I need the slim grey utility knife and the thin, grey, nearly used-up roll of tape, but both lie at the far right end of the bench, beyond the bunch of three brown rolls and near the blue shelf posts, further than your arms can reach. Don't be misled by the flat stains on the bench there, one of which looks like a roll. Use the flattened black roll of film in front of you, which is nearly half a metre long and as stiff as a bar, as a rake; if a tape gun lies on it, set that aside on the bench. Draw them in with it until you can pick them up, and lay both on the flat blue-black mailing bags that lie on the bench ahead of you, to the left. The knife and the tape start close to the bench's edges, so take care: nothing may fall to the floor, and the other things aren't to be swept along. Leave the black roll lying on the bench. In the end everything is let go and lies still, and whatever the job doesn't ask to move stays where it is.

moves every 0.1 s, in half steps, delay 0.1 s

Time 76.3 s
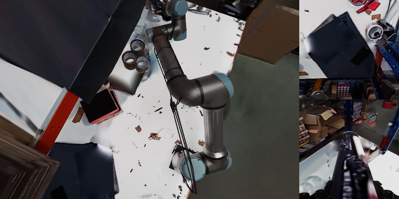C576 R517719454480574565596500530075 L423667152456588518460499408087

hold
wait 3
R510508502495500498490
R519514502489500496490
R529522504485500496490
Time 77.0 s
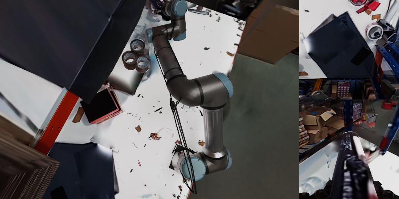C576 R517719454480573565596500529075 L423667152456588518460499408087

R536526504481500494490
R538528505479500495490
R538528505479500493490
R534522492482500496490
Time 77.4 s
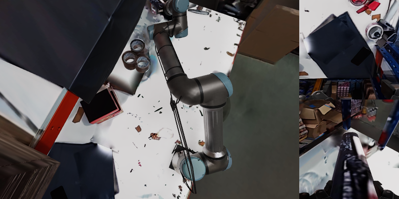C576 R521721455482578560596500529075 L423667152456588518460499408087

R529514477485500496490
R523508466487500497490
R520504456487500497490
R519496453489500496490
